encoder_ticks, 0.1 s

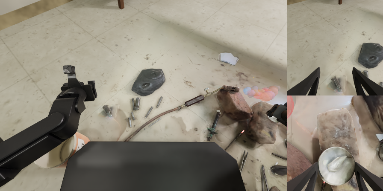R joints -16 53 39 -44 -86 -14 27, 448 -646 133, 31 -27 -91, -66 -75 0, 64. L joints 9 -44 -47 116 41 55 -24, 520 269 329, 86 7 -50, 9 -100 1, 58. Torso joints 329. Base. Camera 219 27 765, 49 1 -87, 1 -100 -1
1871,2654,2489,1544,1067,1887,2358,64,2146,1545,1518,3363,2511,2677,1773,58,329,0,0,2048

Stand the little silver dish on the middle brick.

1870,2646,2491,1568,1068,1908,2352,57,2146,1545,1518,3363,2511,2677,1773,59,329,0,0,2048
